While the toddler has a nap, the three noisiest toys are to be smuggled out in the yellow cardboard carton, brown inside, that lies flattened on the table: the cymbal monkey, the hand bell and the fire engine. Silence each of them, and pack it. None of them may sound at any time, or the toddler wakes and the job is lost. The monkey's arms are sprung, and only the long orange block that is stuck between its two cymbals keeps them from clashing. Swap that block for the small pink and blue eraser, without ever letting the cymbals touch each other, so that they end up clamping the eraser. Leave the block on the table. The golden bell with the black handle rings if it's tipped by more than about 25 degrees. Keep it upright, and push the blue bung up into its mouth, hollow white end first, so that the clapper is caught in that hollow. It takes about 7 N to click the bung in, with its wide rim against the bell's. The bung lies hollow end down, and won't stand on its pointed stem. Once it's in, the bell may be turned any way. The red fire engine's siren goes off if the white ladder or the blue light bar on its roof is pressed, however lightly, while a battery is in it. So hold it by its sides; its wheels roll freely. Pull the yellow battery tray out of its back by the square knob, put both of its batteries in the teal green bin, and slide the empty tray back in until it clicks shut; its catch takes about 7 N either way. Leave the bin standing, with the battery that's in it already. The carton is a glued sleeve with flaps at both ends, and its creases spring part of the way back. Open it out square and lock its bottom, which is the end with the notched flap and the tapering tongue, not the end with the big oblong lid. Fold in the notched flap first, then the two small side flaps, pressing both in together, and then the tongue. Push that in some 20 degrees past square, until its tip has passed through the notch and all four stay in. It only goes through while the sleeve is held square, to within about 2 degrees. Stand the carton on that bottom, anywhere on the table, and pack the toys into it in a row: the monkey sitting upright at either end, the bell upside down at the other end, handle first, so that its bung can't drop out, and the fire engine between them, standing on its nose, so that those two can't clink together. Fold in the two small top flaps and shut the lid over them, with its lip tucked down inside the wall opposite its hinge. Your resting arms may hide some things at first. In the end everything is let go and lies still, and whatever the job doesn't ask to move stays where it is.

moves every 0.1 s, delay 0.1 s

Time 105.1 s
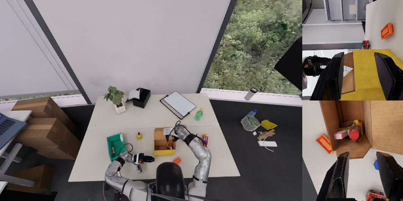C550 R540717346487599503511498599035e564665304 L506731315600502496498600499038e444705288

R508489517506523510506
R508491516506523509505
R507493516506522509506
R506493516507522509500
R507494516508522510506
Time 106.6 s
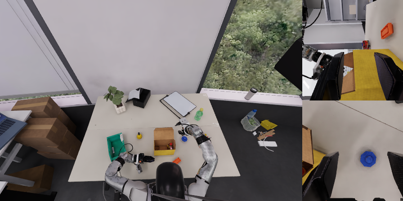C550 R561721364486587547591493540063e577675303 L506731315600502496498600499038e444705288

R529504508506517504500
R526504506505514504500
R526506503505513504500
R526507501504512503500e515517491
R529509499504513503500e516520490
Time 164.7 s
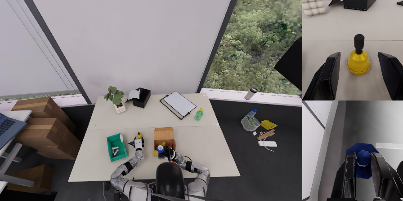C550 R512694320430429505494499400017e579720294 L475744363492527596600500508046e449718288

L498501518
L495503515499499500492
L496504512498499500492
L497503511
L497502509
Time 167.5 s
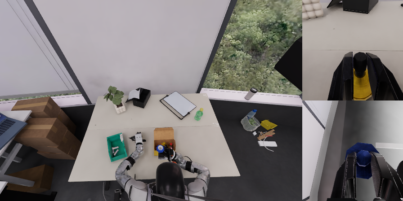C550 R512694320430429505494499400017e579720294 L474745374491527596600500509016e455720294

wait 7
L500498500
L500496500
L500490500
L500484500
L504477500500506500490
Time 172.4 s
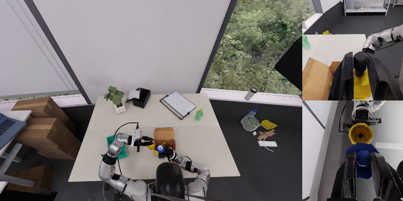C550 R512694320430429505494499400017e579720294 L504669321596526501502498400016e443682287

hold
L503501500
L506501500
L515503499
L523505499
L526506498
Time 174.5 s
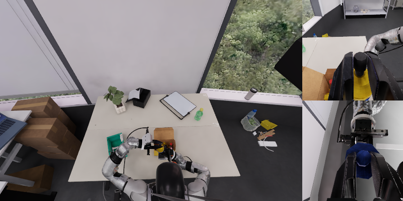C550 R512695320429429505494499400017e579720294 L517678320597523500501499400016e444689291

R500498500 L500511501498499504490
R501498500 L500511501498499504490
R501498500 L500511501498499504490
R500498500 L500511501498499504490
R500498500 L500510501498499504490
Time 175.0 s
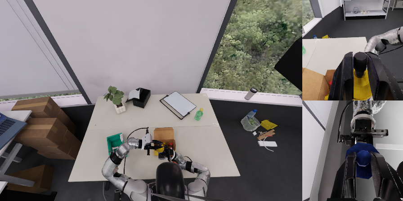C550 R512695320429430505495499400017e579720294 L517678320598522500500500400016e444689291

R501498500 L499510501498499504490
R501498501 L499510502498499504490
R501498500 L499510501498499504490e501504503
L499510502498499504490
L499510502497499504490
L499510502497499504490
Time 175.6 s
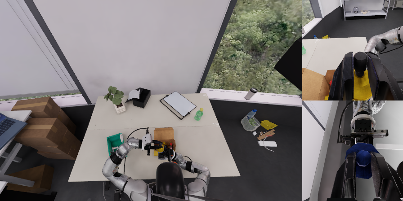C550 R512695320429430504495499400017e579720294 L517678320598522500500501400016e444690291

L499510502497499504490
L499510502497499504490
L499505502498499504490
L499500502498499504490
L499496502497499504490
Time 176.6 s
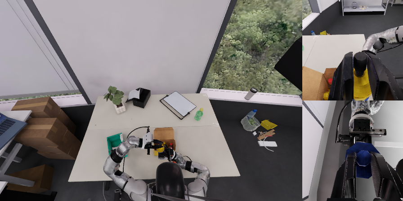C550 R512693319431428503495500400017e579720295 L517677319596527499499498400016e446688294

R499505502 L499498502
R499504501 L499498502
R499503501 L499497501
R499503501 L500497501
R499502501 L500497501
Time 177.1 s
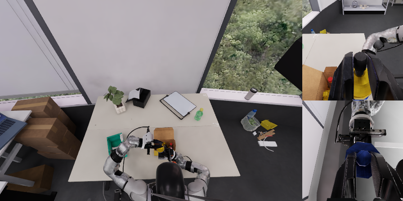C550 R512693319431428503495500400017e579720295 L517677320596527499500497400016e446687294

R499502500 L500498500
R499502500 L500498500
R499502500 L500498500
R499502499 L500498500
R499502499 L500498499
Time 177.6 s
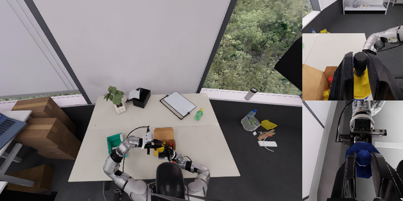C550 R512693320431428504494500400017e579720294 L517677320596528500501497400016e446687294

R499502499 L500498499
L500498499
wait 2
L500500500501500499507
R499502500
R499502499 L500501500501500500514
R499502499 L501501500500500500510
R499499498 L501506500497500502505
R499496498 L501508500496500502500
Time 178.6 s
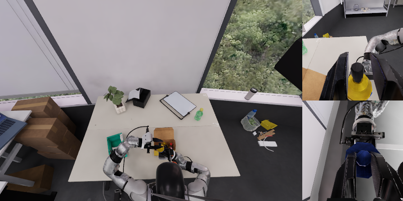C550 R512695320429429506493498400017e579720294 L517675320597524501501501400026e446687293

R499496498 L500509500496500502500
R500496499 L501508500497500502500
R500497499 L501506500498500502514
R500498499 L501503500499500501514
L500502499499500500508
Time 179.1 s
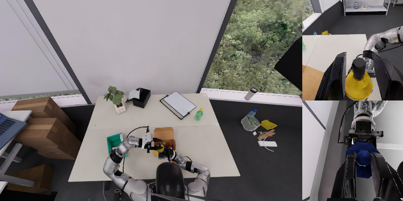C550 R512694320430429505494499400017e579720294 L517677320596527501501498400036e446688293

L500500499
hold
hold
L489496500
L478493499
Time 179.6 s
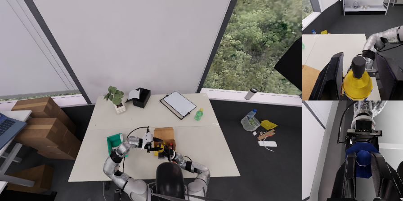C550 R512694320430429505494499400017e579720294 L517677320596527500501498400040e446688293

L471491499
L469491500
R502495508495501497490 L473507505500497504490
R505491516491503494490e514479505 L476523511499494508490
R505489521488504492490e517474505 L479532513499493510494
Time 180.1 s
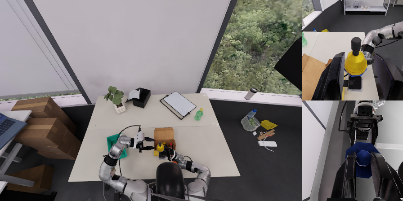C550 R513693321429430507493497400017e580718295 L505677321596528502503495400034e442686286

R504492524486504492490 L479532513500492511488
R503495526485504492490 L479532512500492511489
R504495527485504492490 L479532511500493511494
R504494528486504493490 L478532510499493511489e498502491
R504494530486505494490 L477532510499493512490e498501491
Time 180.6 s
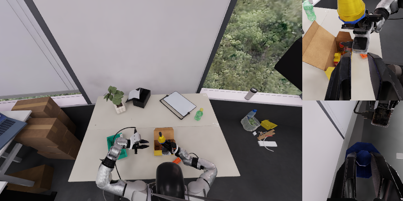C550 R515689331423440523486481403017e586708296 L497690326591541511515493401020e440685280

R504495531486505494490 L476531510500493512495
R504496531486506495490 L475529510501493511490
R505497532485506496490 L474532509500493511491
R505497531486506496490 L474531508500493511500
R506498532486507497490 L474531507500493511500
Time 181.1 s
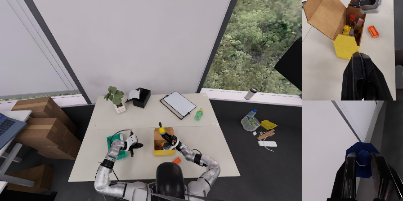C550 R517686344421454540478460411017e588701297 L486706330581556519527493404000e440685276

R506499531486508499490 L473532506500492511500
R507500529486508500490 L473532505500493511500
R507501528484508503490 L482519503501496508500
R508501529482509505490 L491507502501498504500
R509502526481510507490 L496502501
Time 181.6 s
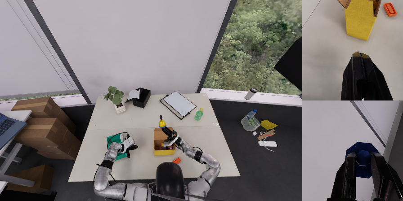C550 R518687355426465557471440425017e587697298 L477718332571566525537496407000e440683274

R510502522481510508490 L497502500
R510503516482509510490 L497502500
R510504511483508512490 L497502500
R512505508483508512490
R514503504483507513490
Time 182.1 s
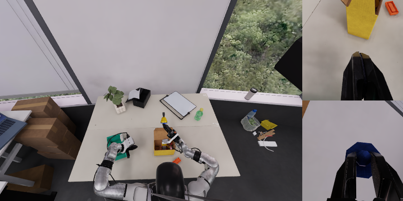C550 R521691362438475574473418450017e586699299 L476718332570566526537497407000e440682274

R515502501483506513490
R517501499483505513490
R518500497483505513490
R518500495482504513490e509505489
R517499493482503513490
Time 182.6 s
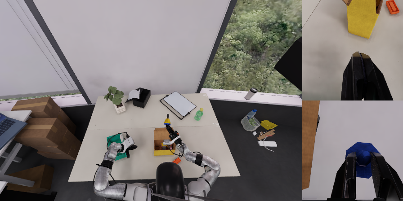C550 R527694361448487584489403478017e589701296 L476719332570567526538497407000e440682274

R518498492483502512490
R517495490483501511490
R516497489482500511490
R514497487481499511490
R514497487481500511490
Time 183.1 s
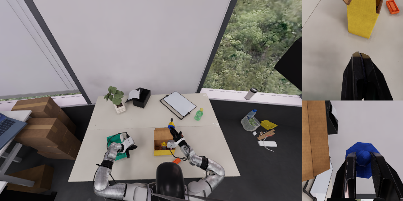C550 R533695356451503587507400507017e593701290 L476719332570567526538497407000e440682274

R511496486480500510490
R510497486480500509490
R508500487480500508490
R507503487479500508490
R505504488479500507490
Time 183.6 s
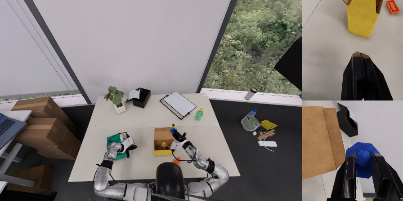C550 R536695349447522582521410537017e595698287 L476719332570567526538497407000e440682274

R504504488479501506490
R500505491478502506490
R497509493477502506490
R496513496476503505490
R498514499476505505490
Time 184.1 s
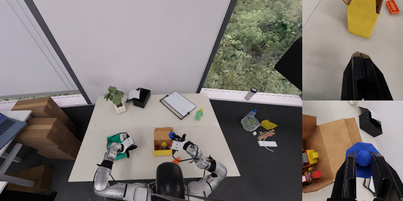C550 R533697342442541571528428564017e593696291 L476719332570567526538497407000e440682274

R494513501476505504490
R492515502475505503490
R490514503475505501490
R489515504475506500490e479485517
R487513504475507500490e478483516
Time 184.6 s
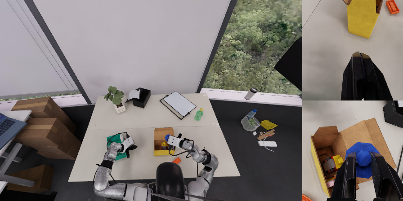C550 R527701340441559555533455583017e584693301 L476719332570567526538497407000e440682274

R485514502474507500490
R484513500475506499490
R488510501479506498490
R490508501483506499490
R495506502489505500490
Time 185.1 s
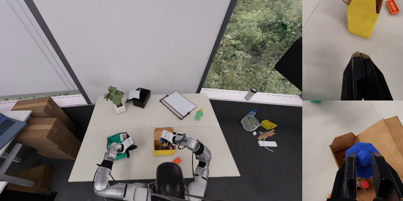C550 R519705340444574537537483591017e574685307 L476719332570567526538497407000e440682274

R496504502491504500490
R495502502492503500490
R493502502491503500490e494486499
R494502502491503500490e495485498
R493502502492504500490
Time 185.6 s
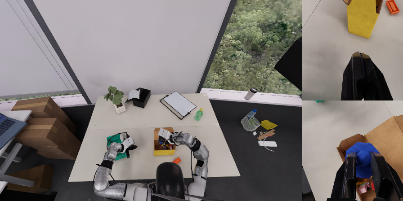C550 R516706339446579529540494592017e570681308 L476719332570567526538497407000e440682274

R493503503492504500490
R496501503495503501490
R501499504498503501490
R502499504
R502499505
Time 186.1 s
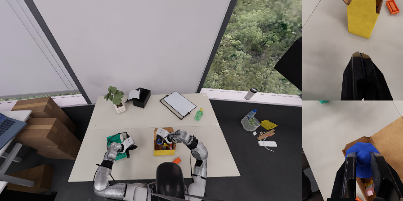C550 R513707339447582523541500591017e568678309 L476719332570567526538497407000e440682274

R502498504e503495498
R502498504e503495498
R501499503
hold
hold
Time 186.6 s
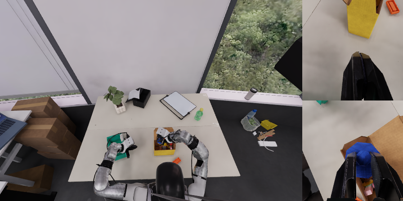C550 R514707340447581524543501591017e568678308 L476719332570567526538497407000e440682274

hold
hold
hold
hold
hold
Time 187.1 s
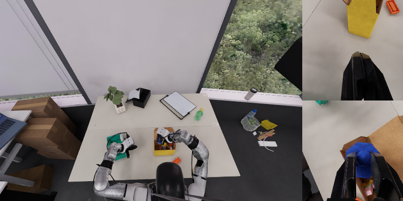C550 R514707340447581524543501590017e569678308 L476719332570567526538497407000e440682274

R498514502
R497529503499501500490
R497525502
R495522500
R495524501e504508500
R495531501e504512500
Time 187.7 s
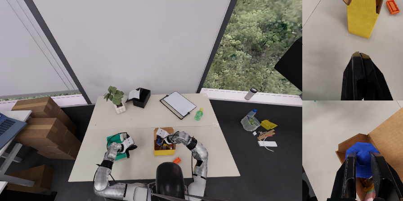C550 R514716341447581524545503589017e570684309 L476719332570567526538497407000e440682274

R494531500
R494532499500499499490
R495528501
R497519502501499498490
R498515501
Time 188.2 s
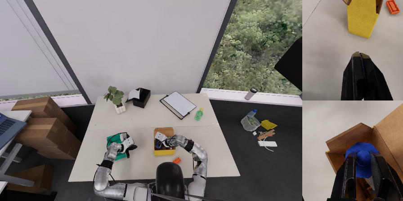C550 R512730341448582523545503589017e571690309 L476719332570567526538497407000e440682274

R498514501
R498514501
R498510500
R498508500
R498508499
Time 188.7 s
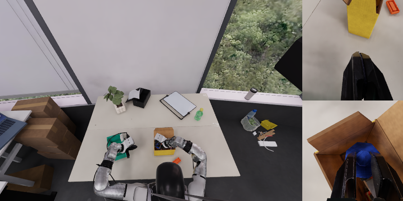C550 R512735342449583524545502589017e570693310 L476719332570567526538497407000e440682274

R498508499
R498505498
R497506498
R498507498
R498506499
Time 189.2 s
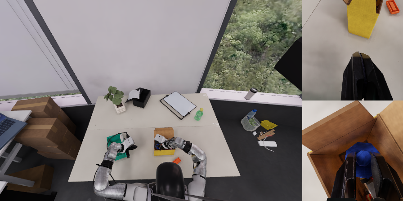C550 R512738342449583524545502589017e570695309 L476719332570567526538497407000e440682274

R499504498
R499503498
R499503497
R499503497
R499503497
R499503497
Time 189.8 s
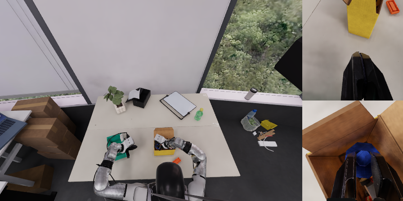C550 R511738342448582524545502590017e570695309 L476719332570567526538497407000e440682274

R500503498
R500503498
R501503498
R502502499
R502502498
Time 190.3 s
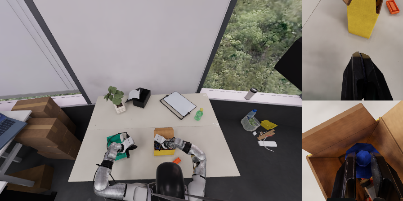C550 R511739343448582525544501590017e570696309 L476719332570567526538497407000e440682274

R502502498
R502502499
R501502499
R501502499
R501502499
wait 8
R501501499500500500507
hold
hold
hold
hold
